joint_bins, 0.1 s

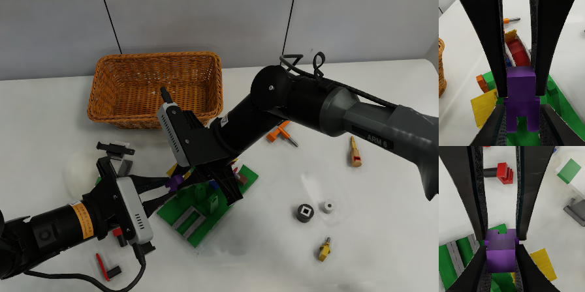R joints 38 105 -75 47 54 -110, 255 55 165, -13 65 -75, 88 42 21, 15. L joints -15 82 -17 61 -45 -17, 243 87 155, 47 -77 -43, -88 -42 -22, 21. Camera -1 15 684, 52 -4 -85, -9 -100 0

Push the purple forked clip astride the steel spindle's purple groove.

128 128 128 128 126 127 0 128 128 128 128 128 128 0
